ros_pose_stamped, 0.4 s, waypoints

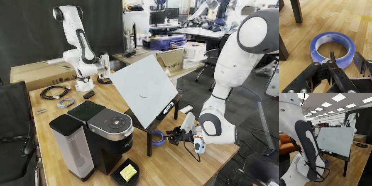R 559 -147 50, 87 17 -46, 18 -98 -1, 40. Camera 244 414 698, 59 -64 -50, -75 -66 -3
pose: {position: {x: 0.5586, y: -0.1470, z: 0.0504}, orientation: {x: -0.851, y: -0.078, z: -0.518, w: 0.051}}
gripper: {position: 0.0399}

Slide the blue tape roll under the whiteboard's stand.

pose: {position: {x: 0.5558, y: -0.1327, z: 0.0300}, orientation: {x: -0.818, y: -0.078, z: -0.567, w: 0.055}}
gripper: {position: 0.0405}
